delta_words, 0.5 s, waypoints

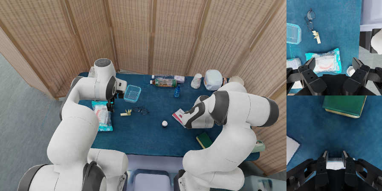R 347 1131 541, 0 100 2, -77 1 -64, 34. L -172 845 530, 0 100 -1, -10 -1 -100, 85. Camera 1156, 0 82 57, 100 0 0

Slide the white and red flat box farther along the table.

R left 3 down 2 away 18 tipnear 1 ccw 9 open 1
